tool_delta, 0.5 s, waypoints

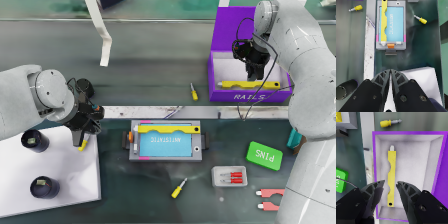R 282 748 449, 0 100 -6, 1 6 100, 33. L -202 714 241, 26 97 0, 0 0 -100, 0. Camera 859, 1 92 38, 100 -1 0

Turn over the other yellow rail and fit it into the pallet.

R501500531500500500499
